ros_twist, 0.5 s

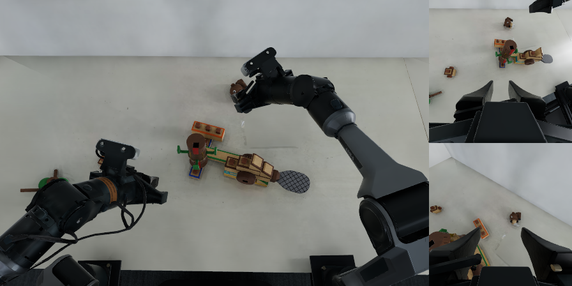R 441 -77 212, 52 45 -73, 62 -78 -4, 79. L 197 149 231, 44 -32 -84, -32 -93 19, 29. Camera 2 2 849, 42 1 -91, 1 -100 0

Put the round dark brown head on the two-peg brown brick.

right_twist: {linear: {x: 0.134, y: -0.025, z: -0.221}, angular: {x: 0.05, y: 0.15, z: -0.26}}
right_gripper: {position: 0.080}
left_twist: {linear: {x: -0.001, y: -0.001, z: 0.000}, angular: {x: 0.00, y: 0.00, z: -0.02}}
left_gripper: {position: 0.030}
